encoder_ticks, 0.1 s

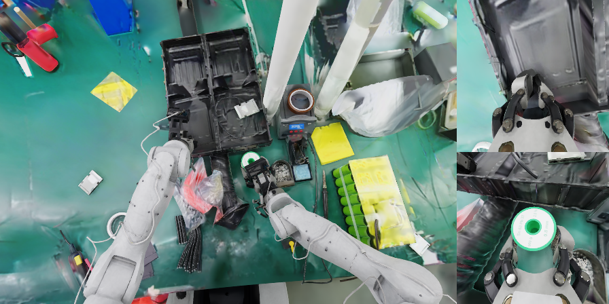R joints -38 -50 1 -88 -23 26 -3, 506 -84 50, 78 42 -46, 47 -88 0, 72. L joints 48 -85 -64 -67 72 16 -63, 592 145 80, 54 -4 -84, -8 -100 0, 0. Camera 315 -5 972, 25 0 -97, 1 -100 0
1620,1484,2055,1049,1782,2343,2013,72,2597,1079,1322,1286,2868,2235,1336,0

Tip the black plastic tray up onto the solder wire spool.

1622,1472,2057,1070,1784,2333,2013,31,2601,1076,1321,1302,2865,2230,1348,0
